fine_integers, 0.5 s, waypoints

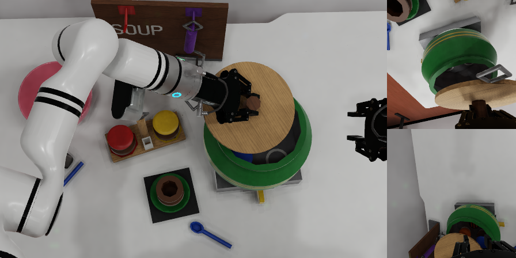R 340 -247 291, 40 25 -88, -91 3 -40, 31. L 407 -98 224, -2 -74 -67, 98 -14 13, 24. Camera 99 11 1040, 31 -1 -95, -4 -100 0
33988,-24732,29124,-19036,18598,-1537,3145,40744,-9780,22429,18718,15336,-6938,2387

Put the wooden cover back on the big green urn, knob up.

33989,-24725,29122,-19032,18601,-1533,3164,39691,-11604,20692,17196,15984,-8108,0
